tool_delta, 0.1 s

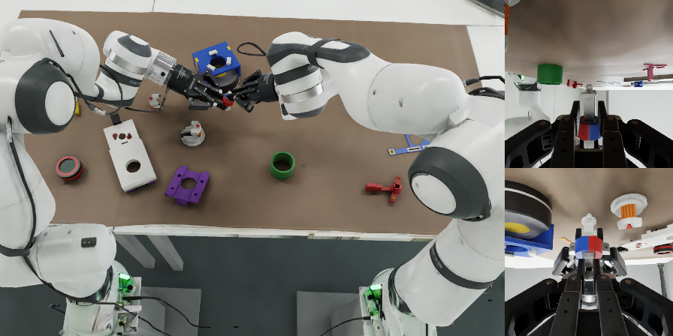R -38 885 663, -77 58 25, -31 -1 -95, 12. L -66 931 671, 88 39 -28, 30 1 95, 24. Camera 1031, 2 90 44, 100 -2 0

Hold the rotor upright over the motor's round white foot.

R500500500500500500488 L500499501500500501499
